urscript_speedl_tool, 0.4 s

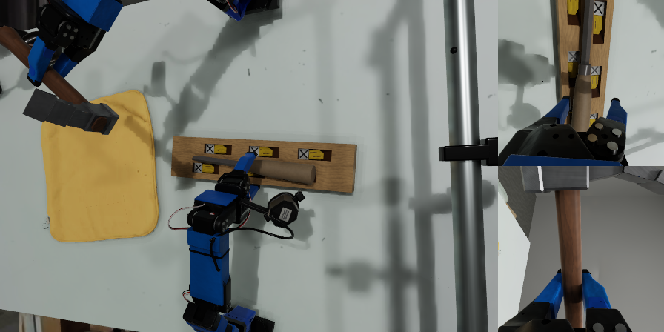R -419 337 111, -62 -1 -78, 0 -100 1, 16. L -242 601 -30, 4 96 29, 4 -29 96, 51. Camera 699, -38 93 -1, 93 38 0

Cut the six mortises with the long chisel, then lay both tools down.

speedl(in_tool([0.000, -0.001, 0.001, -0.01, 0.00, 0.00]), a=5) # right
rq_move(255) # right
speedl(in_tool([-0.019, 0.006, 0.049, 0.02, 0.00, 0.08]), a=5) # left
rq_move(139) # left
